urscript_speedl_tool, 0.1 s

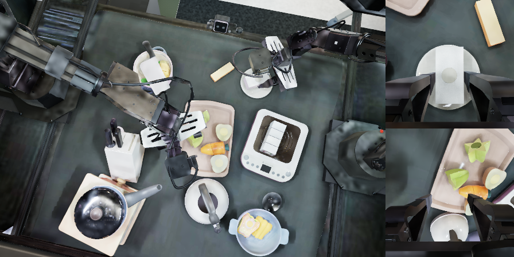R -27 659 100, 23 97 -11, 94 -20 26, 55. L 195 723 285, -41 91 -11, -31 -2 95, 34. Camera 759, 0 98 18, 100 0 0

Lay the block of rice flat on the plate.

speedl(in_tool([0.000, 0.000, 0.000, 0.00, 0.00, 0.00]), a=5) # right
rq_move(28) # right
speedl(in_tool([0.003, -0.001, 0.003, -0.03, 0.02, -0.02]), a=5) # left
rq_move(180) # left
